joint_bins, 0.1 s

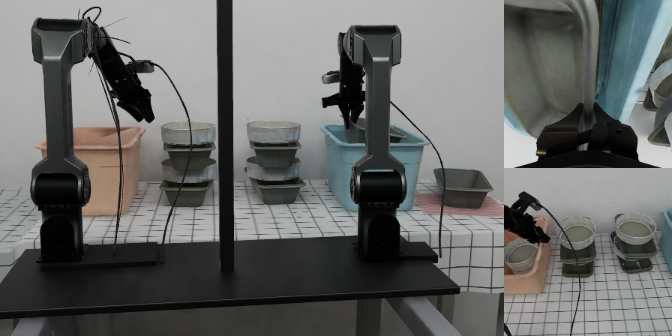R joints -3 98 -89 -4 59 -6, 437 -330 207, 42 -10 -90, -3 99 -12, 9. L joints -6 92 -82 -29 62 52, 393 197 231, 36 -42 -83, 72 69 -3, 36. Camera -1043 -22 414, 98 -3 -22, -3 -100 0

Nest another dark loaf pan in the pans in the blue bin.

123 131 132 137 124 121 0 115 130 127 131 119 118 93
